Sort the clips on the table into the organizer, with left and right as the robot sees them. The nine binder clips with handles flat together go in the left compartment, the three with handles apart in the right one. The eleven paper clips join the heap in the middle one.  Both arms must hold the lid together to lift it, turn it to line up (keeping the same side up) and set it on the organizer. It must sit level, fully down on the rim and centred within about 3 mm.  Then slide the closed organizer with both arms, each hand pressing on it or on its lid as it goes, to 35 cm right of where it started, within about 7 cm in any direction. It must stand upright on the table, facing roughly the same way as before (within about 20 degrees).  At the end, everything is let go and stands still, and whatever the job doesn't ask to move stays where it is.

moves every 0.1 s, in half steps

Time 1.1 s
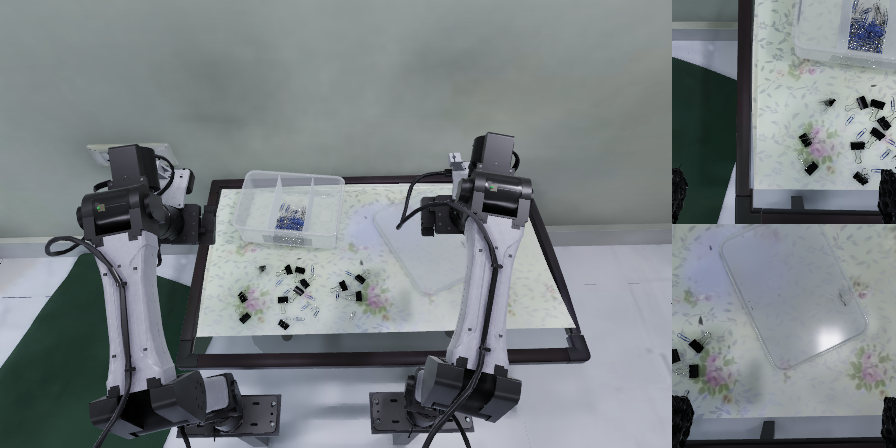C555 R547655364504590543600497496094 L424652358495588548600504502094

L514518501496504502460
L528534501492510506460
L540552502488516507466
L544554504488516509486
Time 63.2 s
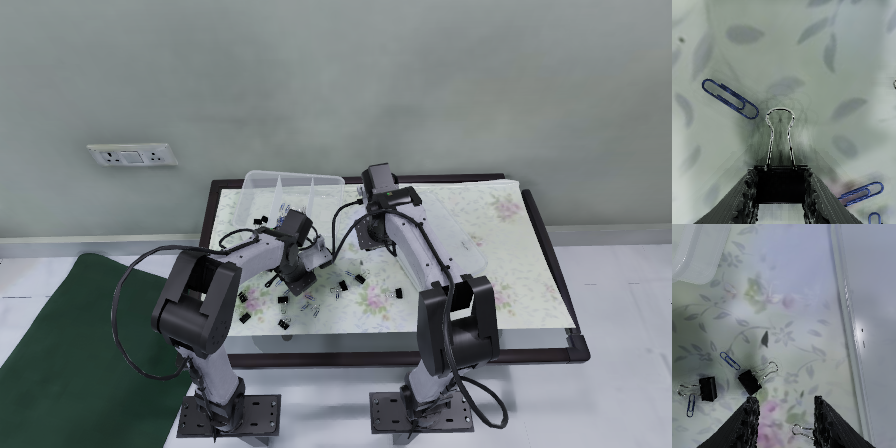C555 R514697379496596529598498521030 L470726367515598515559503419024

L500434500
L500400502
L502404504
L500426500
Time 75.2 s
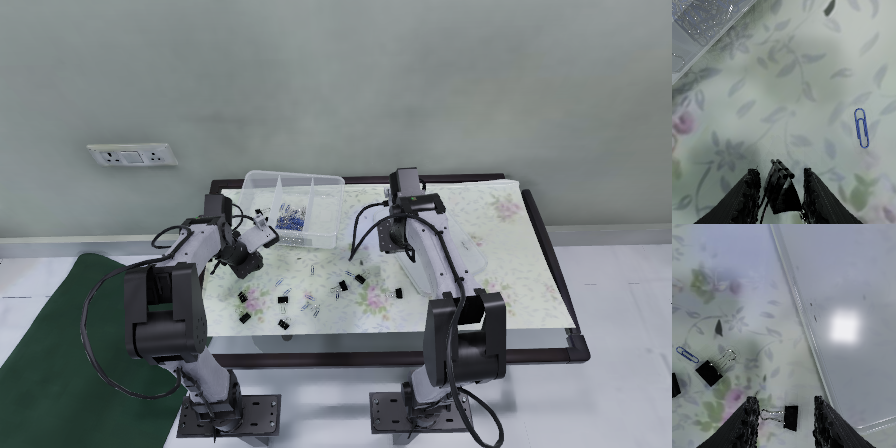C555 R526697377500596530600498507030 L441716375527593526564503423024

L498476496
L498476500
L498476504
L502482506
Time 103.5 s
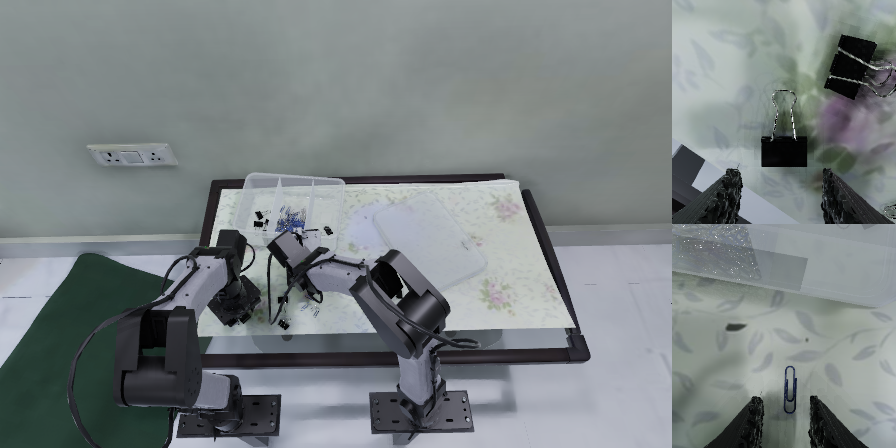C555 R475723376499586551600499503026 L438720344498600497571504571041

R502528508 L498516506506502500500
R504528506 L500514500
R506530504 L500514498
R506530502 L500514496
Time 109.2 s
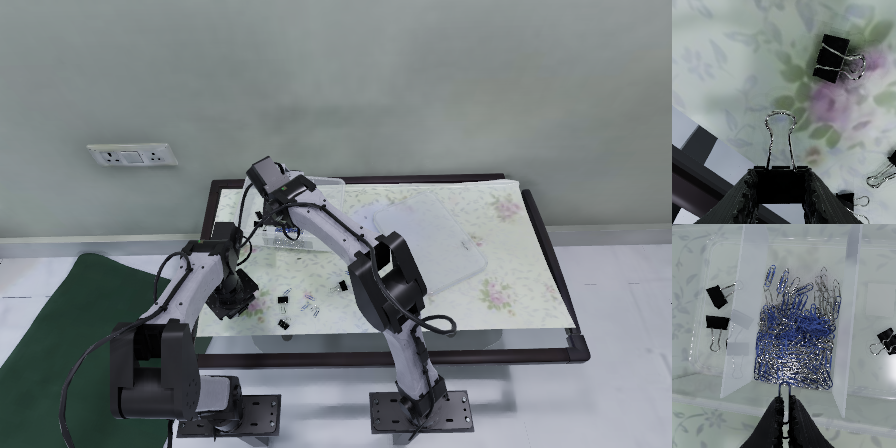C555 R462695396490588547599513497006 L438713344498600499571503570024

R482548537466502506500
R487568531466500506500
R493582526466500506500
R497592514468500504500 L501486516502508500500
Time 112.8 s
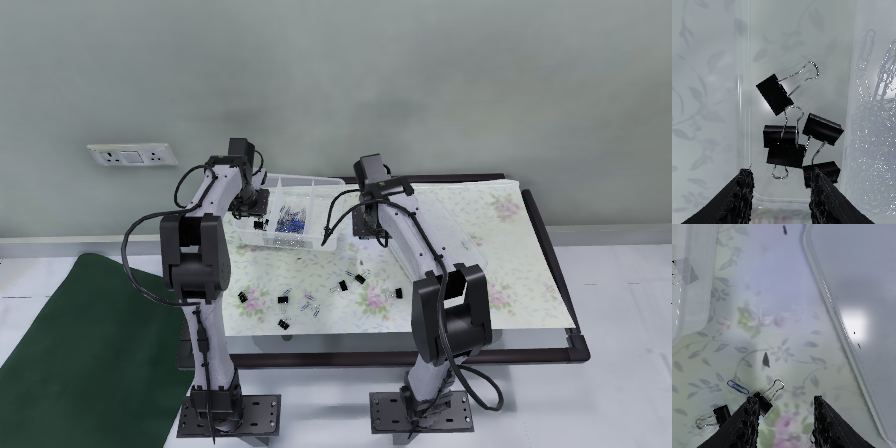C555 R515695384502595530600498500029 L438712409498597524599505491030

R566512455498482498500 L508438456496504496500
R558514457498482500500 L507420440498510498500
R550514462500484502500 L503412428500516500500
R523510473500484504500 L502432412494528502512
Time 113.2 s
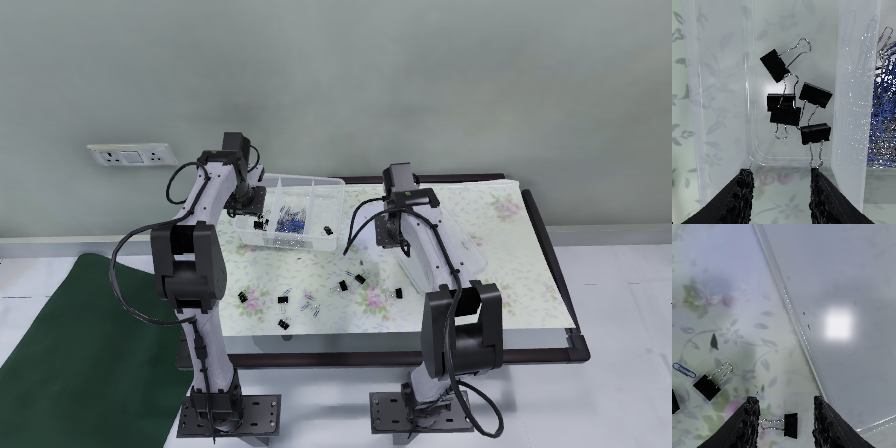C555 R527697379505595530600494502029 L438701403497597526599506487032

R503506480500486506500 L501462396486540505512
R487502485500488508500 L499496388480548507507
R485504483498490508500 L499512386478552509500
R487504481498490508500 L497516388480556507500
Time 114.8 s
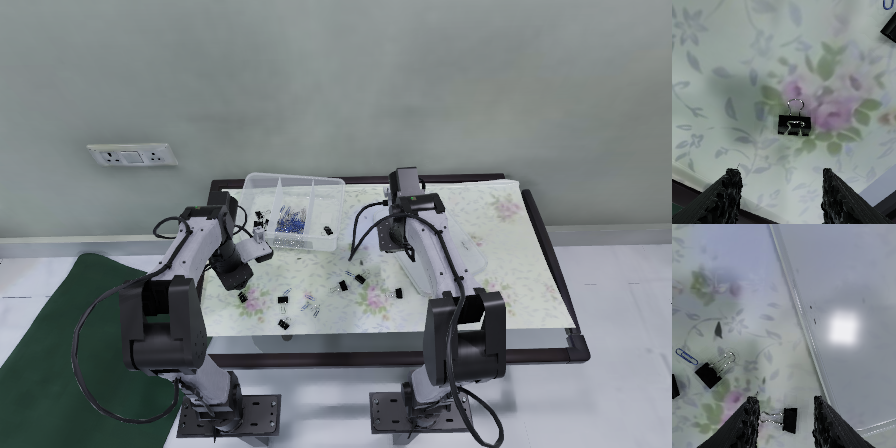C555 R526697377500595530600497508029 L433709361498600504559505419041

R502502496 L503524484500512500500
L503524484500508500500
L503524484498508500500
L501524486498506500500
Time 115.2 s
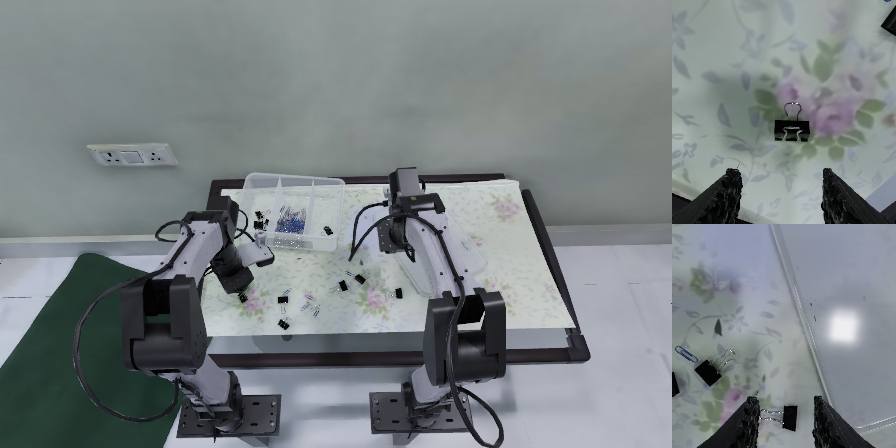C555 R526697377500596529600497508029 L433712361498600505556505417041

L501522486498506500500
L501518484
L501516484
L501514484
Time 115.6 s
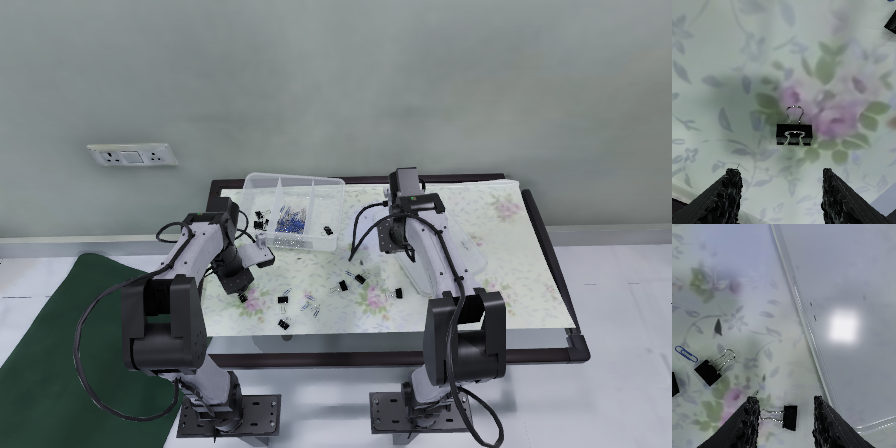C555 R526697377500596529600497508029 L433713361498600506554506416041

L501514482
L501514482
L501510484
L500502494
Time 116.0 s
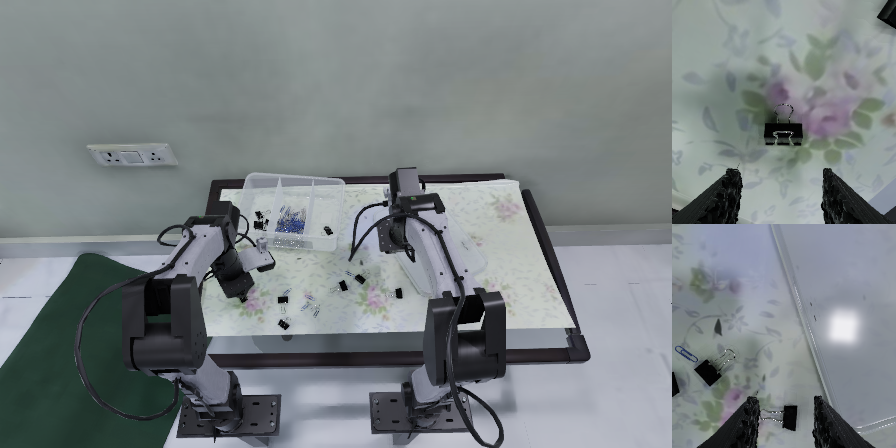C555 R526697377500596529600497508029 L433714359499600503554504416041

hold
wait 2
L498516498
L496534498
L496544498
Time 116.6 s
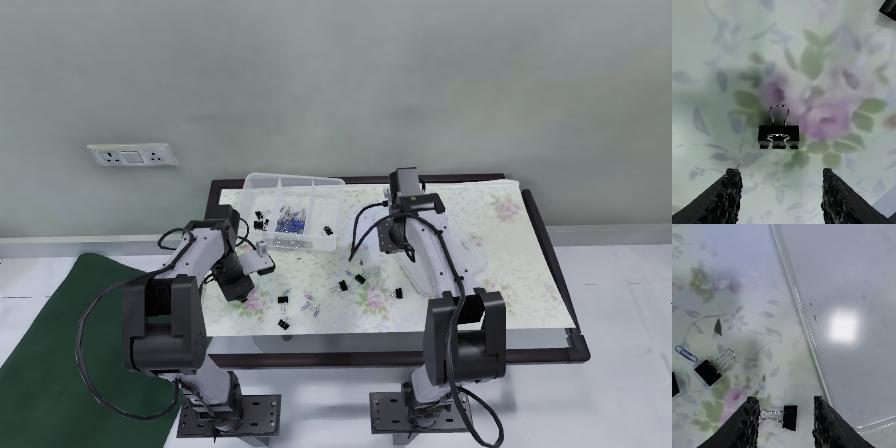C555 R526697377500596529600497508029 L433717358499600503554503416041

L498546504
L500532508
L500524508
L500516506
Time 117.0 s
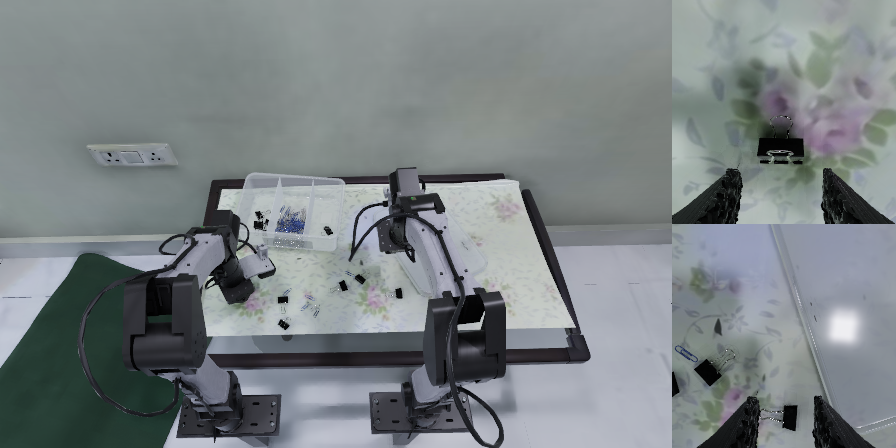C555 R526697377500596529600497508029 L433720358499600506554506416041

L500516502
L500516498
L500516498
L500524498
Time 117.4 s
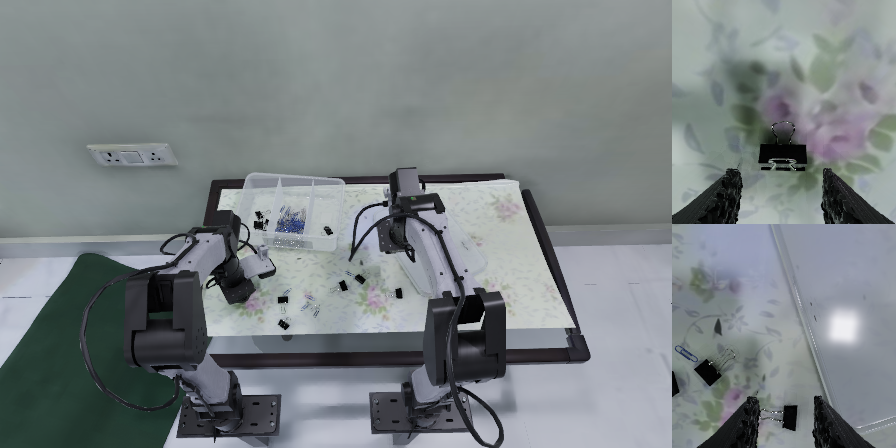C555 R526697377500596529600497508029 L433722359499600505554505416041

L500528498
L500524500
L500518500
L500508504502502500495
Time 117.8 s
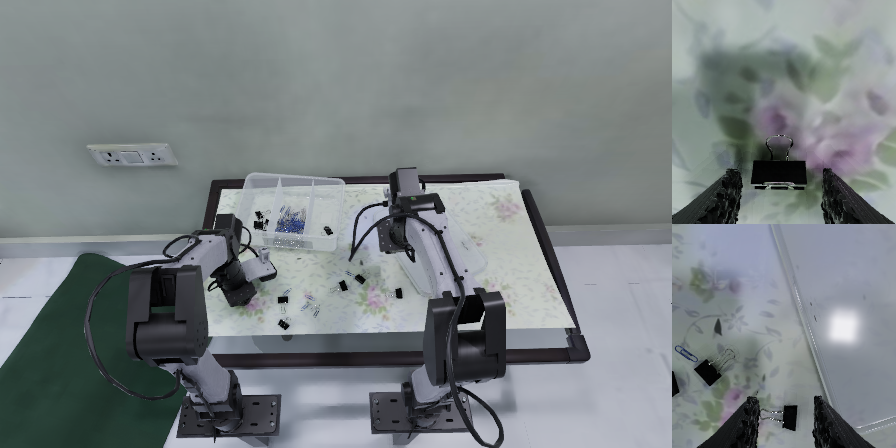C555 R526697377500596529600497508029 L433725358499600504554504416041

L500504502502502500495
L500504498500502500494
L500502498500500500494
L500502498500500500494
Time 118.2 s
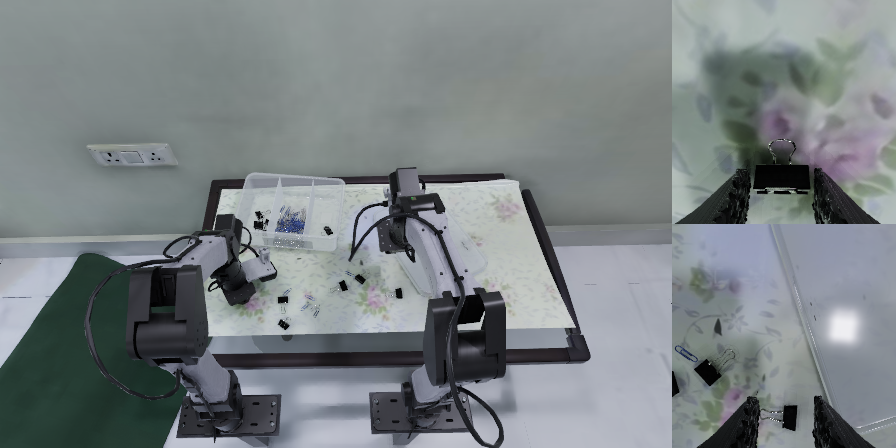C555 R526697377500596529600497508029 L433725359499600504553504415032

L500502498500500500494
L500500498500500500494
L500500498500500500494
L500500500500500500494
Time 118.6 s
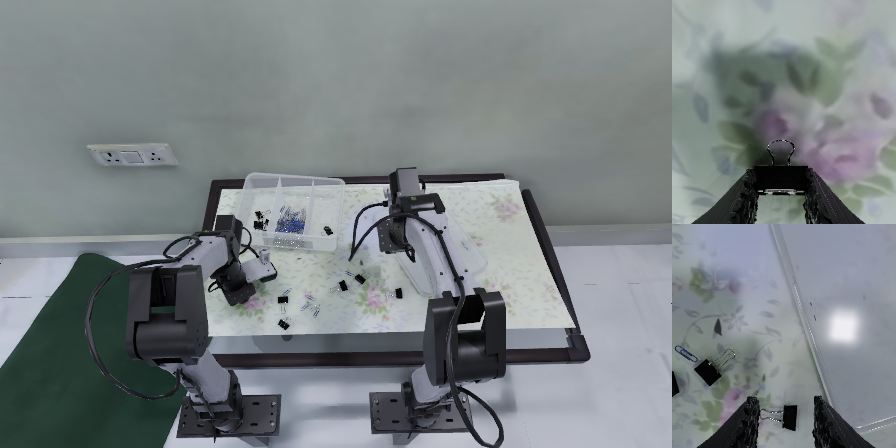C555 R526697377500596529600497508029 L433726358499600504553504415024

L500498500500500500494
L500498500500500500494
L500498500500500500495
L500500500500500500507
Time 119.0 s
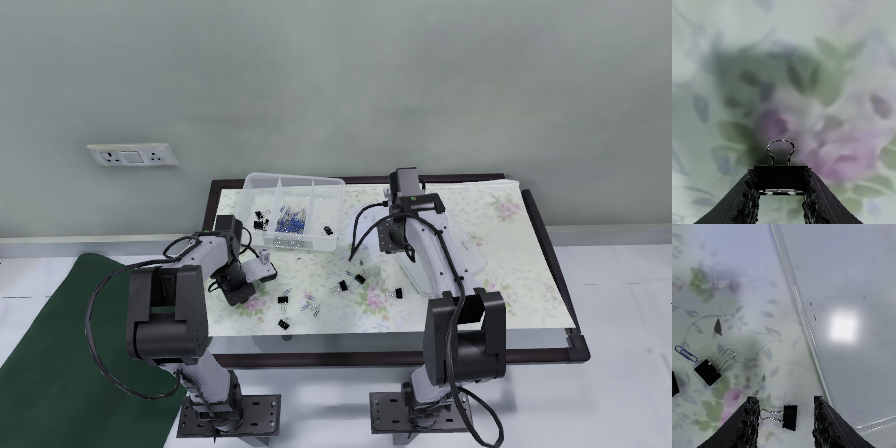C555 R526697377500596529600497508029 L433726358499600504553504415024

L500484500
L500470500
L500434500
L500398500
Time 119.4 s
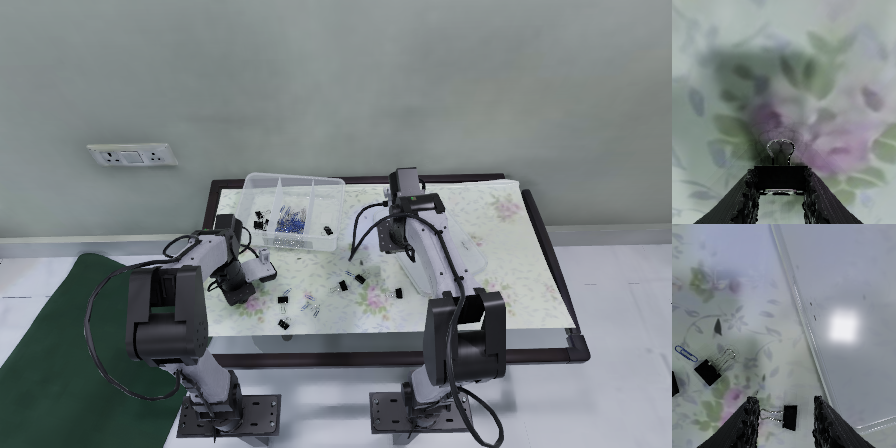C555 R526697377500596529600497508029 L433725358499600503553503415024

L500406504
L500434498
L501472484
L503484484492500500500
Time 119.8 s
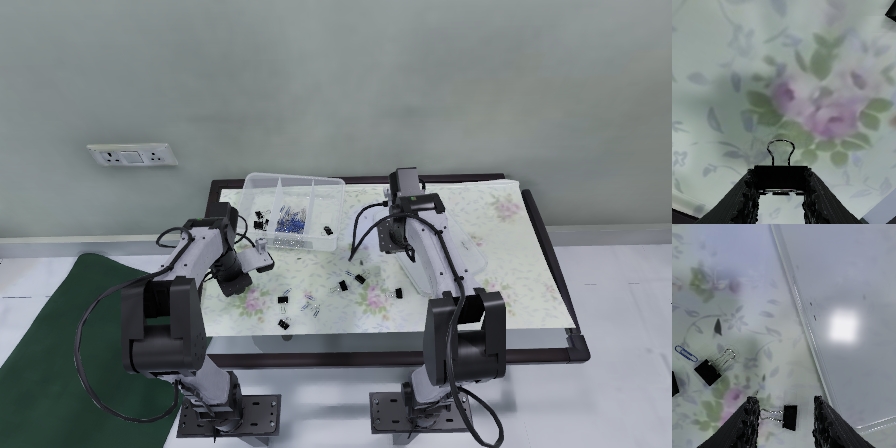C555 R526697377500596529600497508029 L432715359498600506553506415024

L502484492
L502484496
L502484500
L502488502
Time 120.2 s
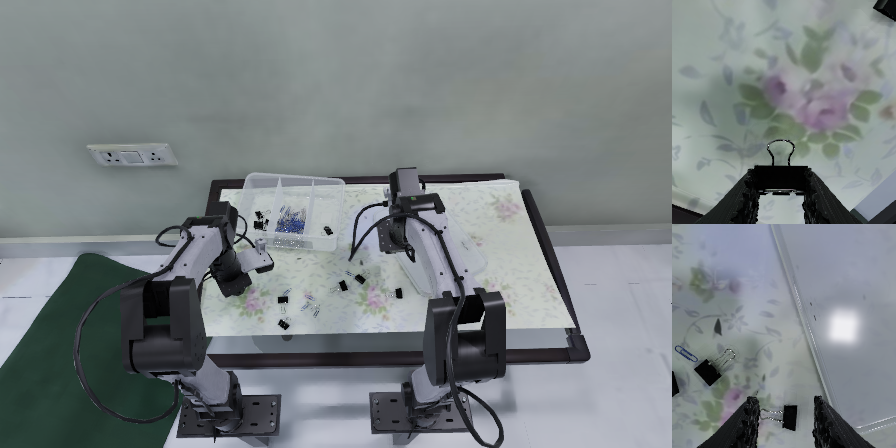C555 R526697377500596529600497508029 L432714358499600503553503415024

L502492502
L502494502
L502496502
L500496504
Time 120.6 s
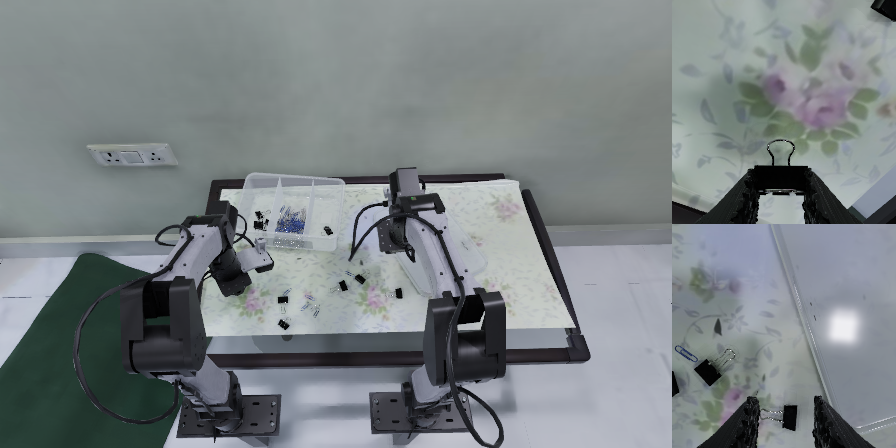C555 R526697377500596529600497508029 L432713358499600503553503415024

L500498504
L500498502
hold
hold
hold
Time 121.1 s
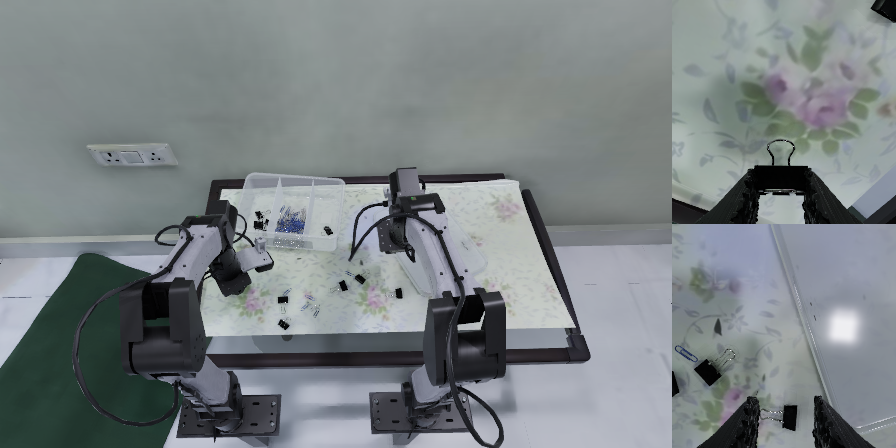C555 R526697377500596529600497508029 L432713358498600503553504415024

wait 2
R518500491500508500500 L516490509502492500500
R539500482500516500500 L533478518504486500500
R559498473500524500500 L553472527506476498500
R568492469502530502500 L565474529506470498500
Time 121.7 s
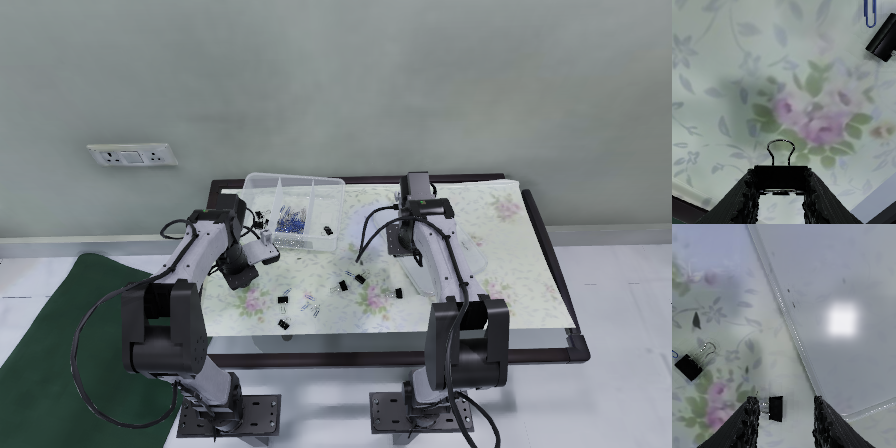C555 R532698374503596529600497500029 L438709362499600508557507418024

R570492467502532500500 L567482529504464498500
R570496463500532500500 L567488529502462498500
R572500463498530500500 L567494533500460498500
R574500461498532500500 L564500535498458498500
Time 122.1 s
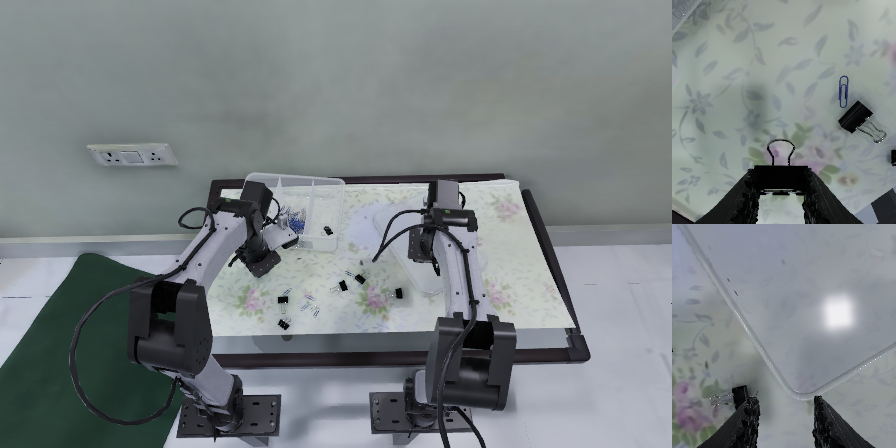C555 R545697370507595529599498483029 L450704367500599513567510427024

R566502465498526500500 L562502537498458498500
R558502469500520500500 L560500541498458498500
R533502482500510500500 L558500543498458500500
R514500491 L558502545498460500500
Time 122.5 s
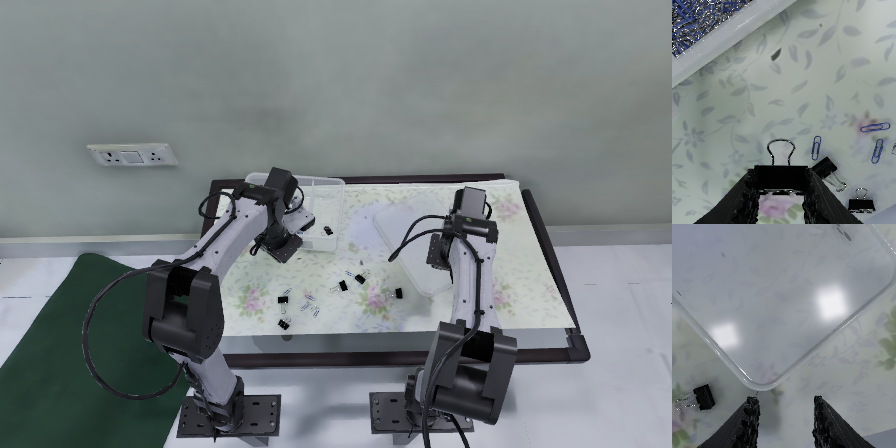C555 R554698366511595528596498471029 L460701373502599515578508437024

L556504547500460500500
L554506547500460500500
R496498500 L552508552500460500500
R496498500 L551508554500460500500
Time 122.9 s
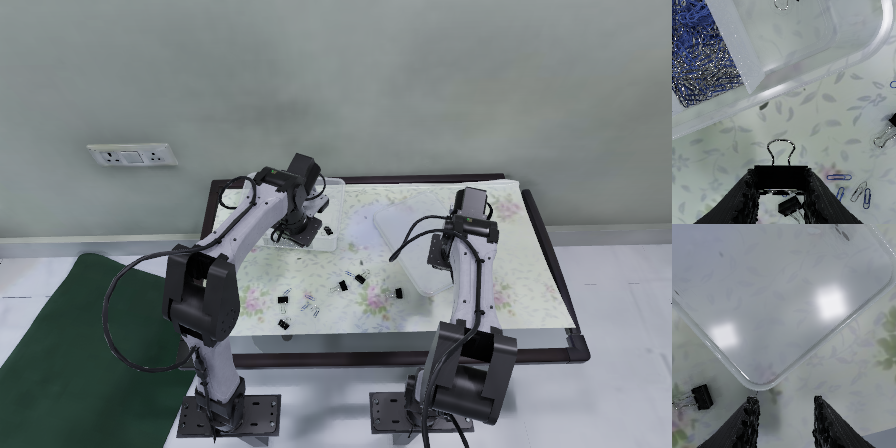C555 R554698365511595528596498471029 L472697382503598519588507453024

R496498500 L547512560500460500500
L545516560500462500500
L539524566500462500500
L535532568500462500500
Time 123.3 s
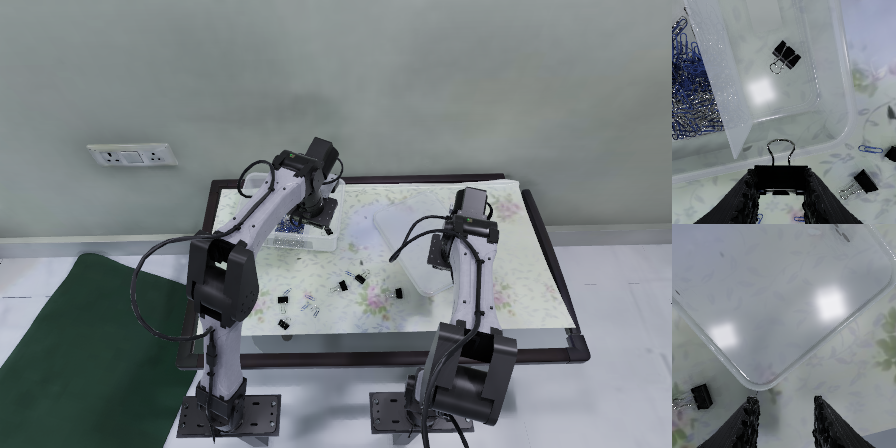C555 R554697365511595528596497471029 L480695391503598522594505466024

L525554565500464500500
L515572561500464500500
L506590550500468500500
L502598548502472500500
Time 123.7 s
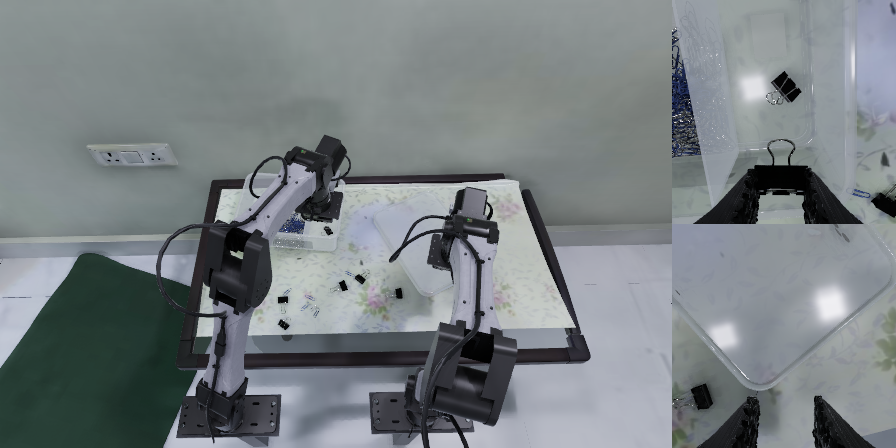C555 R554697365511595528596497471029 L483701398501598521598502482024

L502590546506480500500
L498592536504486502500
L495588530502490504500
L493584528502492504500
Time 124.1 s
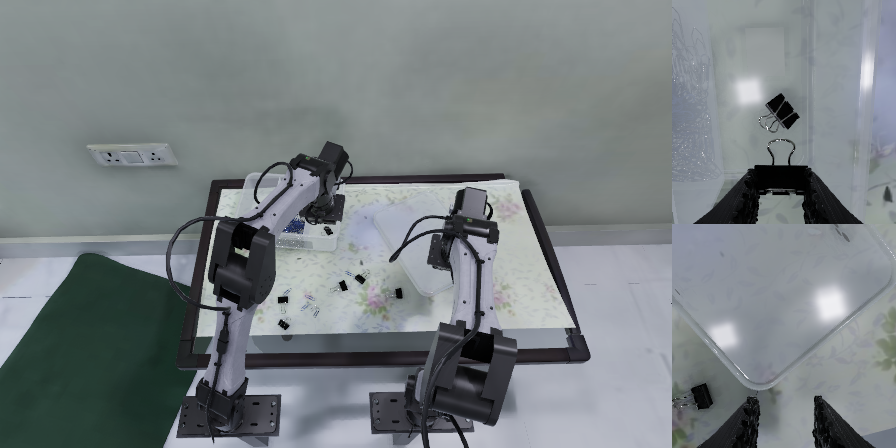C555 R554697365511595528596497471029 L485707400502598522599501486024

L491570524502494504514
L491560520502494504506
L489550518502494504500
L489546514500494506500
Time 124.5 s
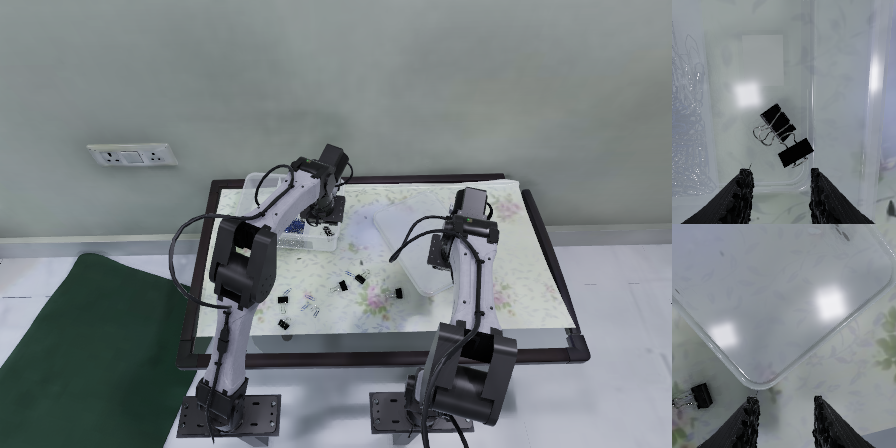C555 R554697365511595528596497471029 L485710402502597523599501486030

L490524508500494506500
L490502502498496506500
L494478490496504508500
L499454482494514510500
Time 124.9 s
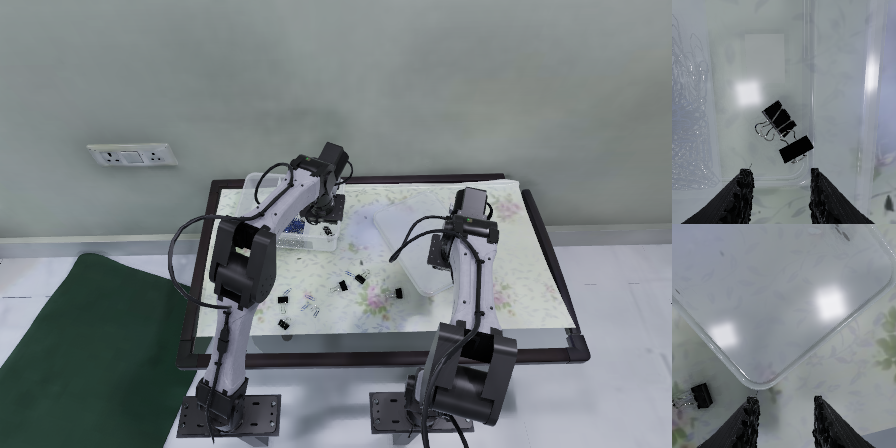C555 R554697365511595528596497471029 L485707401502597523599501486030

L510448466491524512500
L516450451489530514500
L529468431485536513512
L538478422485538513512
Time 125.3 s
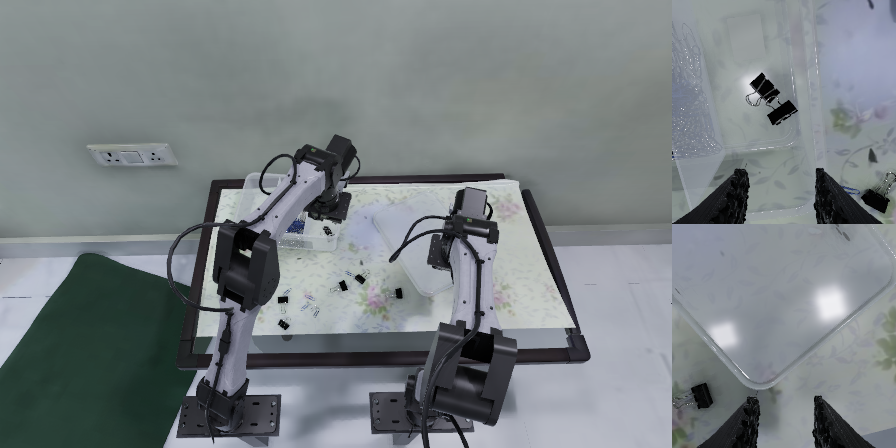C555 R554697365511595528596497471029 L487700397501598519597504476035

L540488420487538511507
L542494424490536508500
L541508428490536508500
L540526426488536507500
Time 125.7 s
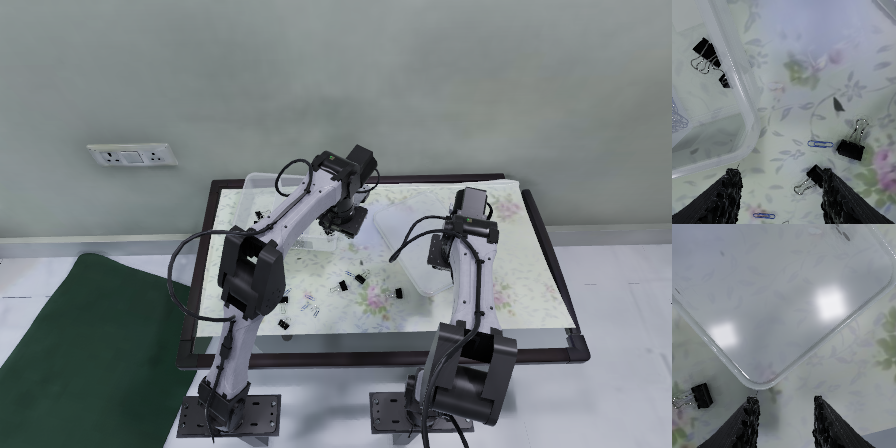C555 R554697365511595528596497471029 L496698385499599514589507456041

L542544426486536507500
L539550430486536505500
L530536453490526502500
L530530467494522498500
